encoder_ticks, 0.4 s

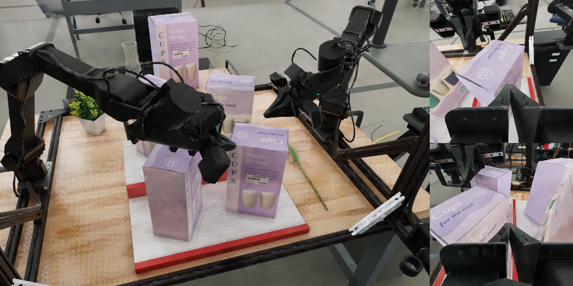R joints 44 60 39 -7 33 15, -149 -155 238, -9 92 -39, 99 10 2, 0. L joints -39 114 99 -26 -38 -20, -254 -23 248, 11 -86 -50, -99 -6 -12, 0. Camera -753 153 671, 76 -22 -62, -27 -96 1
2544,2729,2493,1965,2422,2224,0,1601,3349,3176,1756,1612,1818,0

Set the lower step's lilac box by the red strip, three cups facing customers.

2542,2750,2516,1952,2409,2235,0,1604,3398,3248,1722,1618,1823,0
